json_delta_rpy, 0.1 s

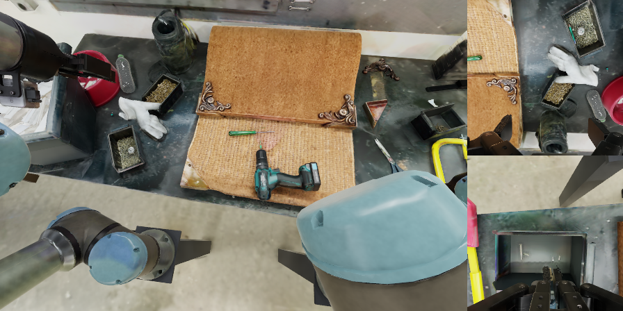R 248 -526 131, 0 0 -100, 14 99 0, 6. L 373 362 429, 48 0 -88, 1 100 0, 87. Camera 72 1 767, 38 9 -92, 11 -99 -5

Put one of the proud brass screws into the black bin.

{"right": {"position": {"x": 0.3, "y": 0.1, "z": -1.2}, "rotation": {"roll": 0.1, "pitch": 0.3, "yaw": 0.1}, "grip": 0.00}}
